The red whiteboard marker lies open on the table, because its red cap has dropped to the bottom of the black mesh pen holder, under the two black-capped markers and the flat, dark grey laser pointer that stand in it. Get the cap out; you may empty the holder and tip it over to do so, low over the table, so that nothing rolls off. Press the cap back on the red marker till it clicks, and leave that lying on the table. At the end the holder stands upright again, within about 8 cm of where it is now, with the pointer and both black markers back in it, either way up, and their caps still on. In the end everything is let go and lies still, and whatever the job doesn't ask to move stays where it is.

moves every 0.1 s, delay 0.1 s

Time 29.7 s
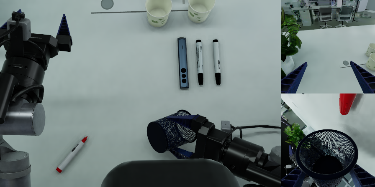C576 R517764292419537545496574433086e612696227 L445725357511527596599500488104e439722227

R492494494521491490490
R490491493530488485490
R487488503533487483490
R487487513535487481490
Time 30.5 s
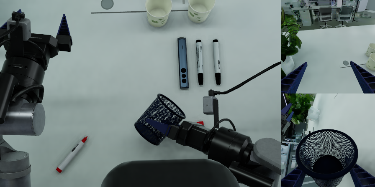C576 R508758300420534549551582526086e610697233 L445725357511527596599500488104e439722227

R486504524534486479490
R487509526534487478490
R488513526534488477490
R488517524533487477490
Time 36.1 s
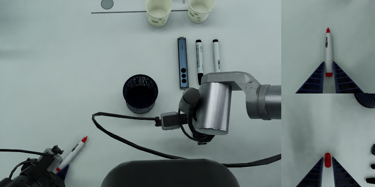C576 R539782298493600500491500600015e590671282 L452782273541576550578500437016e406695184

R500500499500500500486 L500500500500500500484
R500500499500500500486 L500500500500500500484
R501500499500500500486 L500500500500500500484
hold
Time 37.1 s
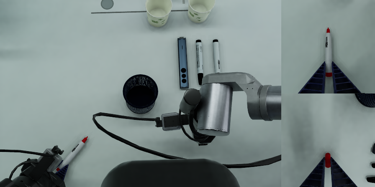C576 R540781297493600499491500600015e590670282 L452780273541576550578500437016e405694184

R489479502500519500490 L503478501498502499490
R481483501500529500490 L506483502498504498490
R476489500500539500490 L508490502497505497490
R473492499500541501490e488518501 L509493503497506497490
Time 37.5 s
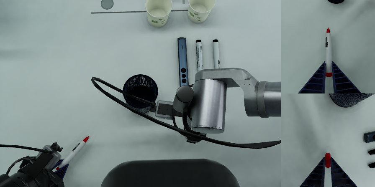C576 R533774297494600502535500593015e588670283 L454774273545577545575495434016e402692186

R475494500500541500490e488521499 L509493503497506497490
R475494499500542500490 L509494502496506497490
R474493500501542500490 L509494502496506497490
R475493500501542500490 L509494503497506497490
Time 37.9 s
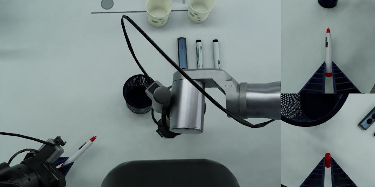C576 R523772296497600506584499554015e582677283 L458771274553577537568487428016e397691194

R475494499500542501490 L509494502496506497490
R476494499500542501490e483520497 L509495502496506497490
R476494499500542500490e481521495 L509494503497506497490
R474493498499543500490 L508494502496506496490
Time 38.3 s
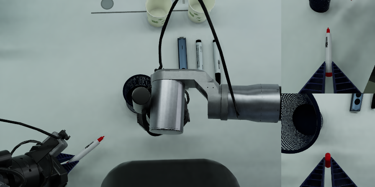C576 R513769295501600507600500492015e574683283 L462769274559576528561480423016e394692201

R475493500500543500490 L508494502496506496490
R476494500501542500490 L508495503496505497490
R476494498500542500490 L509495502496505497490
R477494497500536501490 L510495504497505498490
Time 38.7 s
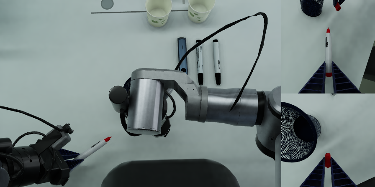C576 R503767294506600506574500433015e565688282 L466766275566573518553472420016e392693208

R478495496500530501490 L511496505498504498490
R484497496499517500490 L510497505499503498490
R489499496499506500490 L508500504
R496499499 L504500502
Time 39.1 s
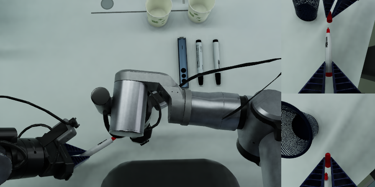C576 R496766292506600503552500415015e559690281 L470765277568572514549469419016e393695213

R498499500e498495503
Re500494504
R501499502
hold
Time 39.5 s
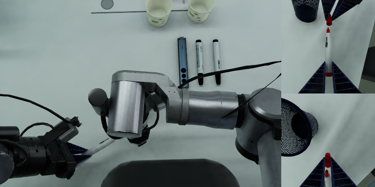C576 R496765292506600503552500415015e558689282 L470765277568572514549469418016e393695213

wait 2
R498499500
R496499500
R491499498
R489499496e490491505
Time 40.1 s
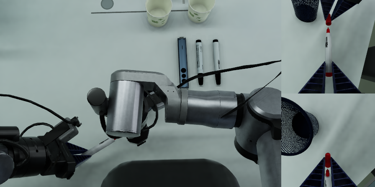C576 R494765292506600503552500415015e557689282 L470765277568572514549469418016e393695213

R488499494e489490505
R489500495
R487500493
R487500494
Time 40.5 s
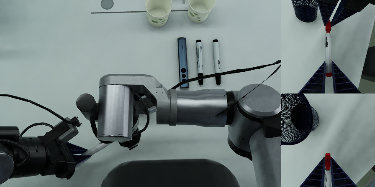C576 R489765289506600503552500415015e552687283 L470765277568572514549469418016e393695213

R488501494
R487500493e489492503
R487499493e491490504 L502499501
R487498494 L503498502
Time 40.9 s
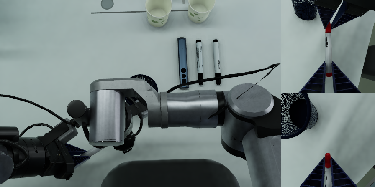C576 R488766288509600504551499414015e549686283 L469766276567573513549469419016e393695213

R488499494499499503490 L504497502
R489498494499499503490 L504497502
R492498496 L504497502
R494498497 L504497502
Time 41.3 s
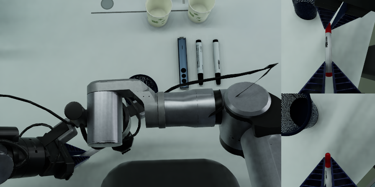C576 R487766288509600504551499414015e549684284 L469766276567573513549469419016e393695213

R499498500e505493504 L504497502
R503498502e509492505 L504497502
R504499503 L504498502
R504500502
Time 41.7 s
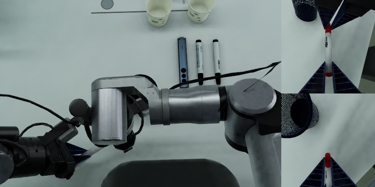C576 R488765289506600503552500415015e550683285 L470765277568572514549469419016e393695213

R503500501
hold
hold
hold
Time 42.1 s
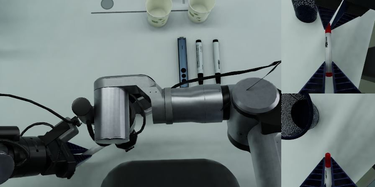C576 R488765289506600503552500415015e551683285 L470765277568572514549469419016e393695214

R501501500500500500526
R501501500500500500527 L499500499
R500494500500500500521
R498487499
R505475502502497500500 L496506499505499504490
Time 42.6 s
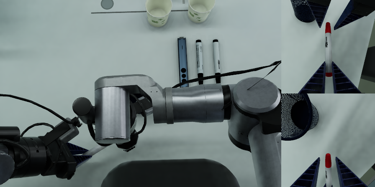C576 R489763289506600503552500415040e553681286 L470765277568572513549469418016e394695212

R512468505504495500500 L492513498510499507490
R530473512508489500505 L491522493515500510490
R544479516511484499505 L489530491519500512490
R554487520514481497500 L495528490511500507490
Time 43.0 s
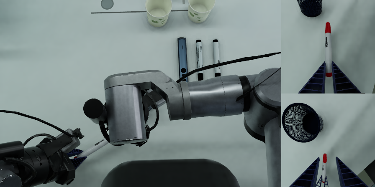C576 R501752294506599515564508423043e564675288 L465774276556577531552497415016e396696205

R554491521516479497500 L499524493503500503490
R554499523518476494500 L499516501
R552506524519474492500 L500510500
R544520526520473488500 L500504501500500499520
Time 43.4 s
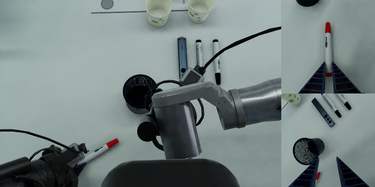C576 R523751307503590544587520455044e583670285 L465781274553578533552500415016e399698200

R537531529523473485500 L501501500500500499520
R522541526521475484500e505533486 L500500501500500500516
R514548524519479482500e494544485
R504539516513486488500
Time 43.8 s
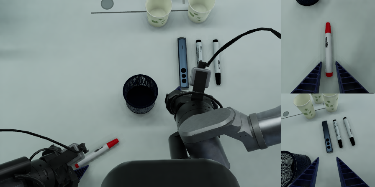C576 R532765321499569572600507496044e589677280 L465782275554577533552500415035e399698200

R503527508508492492500
R500511506504497496500
R500506499e501508495
Re504505495
